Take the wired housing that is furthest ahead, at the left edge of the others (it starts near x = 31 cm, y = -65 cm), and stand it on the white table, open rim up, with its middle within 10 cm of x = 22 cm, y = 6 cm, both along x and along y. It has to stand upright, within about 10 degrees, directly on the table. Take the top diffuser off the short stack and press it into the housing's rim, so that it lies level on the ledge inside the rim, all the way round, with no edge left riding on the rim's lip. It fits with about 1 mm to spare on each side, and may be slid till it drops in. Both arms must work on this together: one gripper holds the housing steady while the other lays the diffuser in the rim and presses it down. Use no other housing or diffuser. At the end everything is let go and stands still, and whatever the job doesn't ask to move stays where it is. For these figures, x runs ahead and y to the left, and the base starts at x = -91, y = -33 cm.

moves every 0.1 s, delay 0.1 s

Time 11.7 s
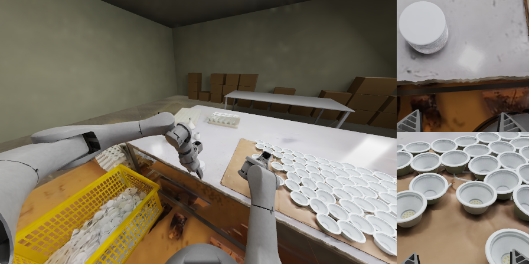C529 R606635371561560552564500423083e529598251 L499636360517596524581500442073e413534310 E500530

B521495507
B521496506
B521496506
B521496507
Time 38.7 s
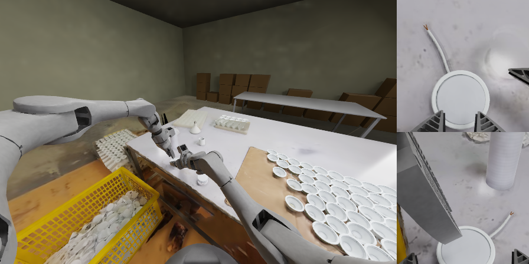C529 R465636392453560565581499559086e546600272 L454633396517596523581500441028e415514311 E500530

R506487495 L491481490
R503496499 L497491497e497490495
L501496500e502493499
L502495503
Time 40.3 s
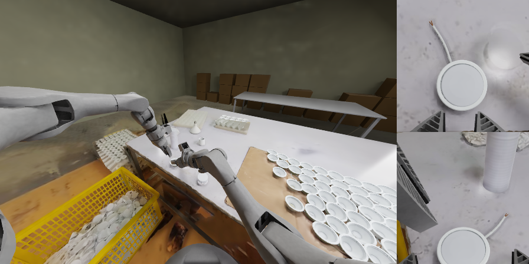C529 R467633391453560565581500559086e546600271 L451629394517596523581500441028e411510307 E500530

hold
hold
hold
hold
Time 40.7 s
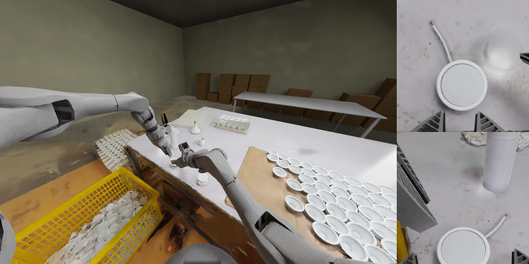C529 R467633391453560565581500559086e546600271 L451629394517596523581500441028e411510307 E500530

done
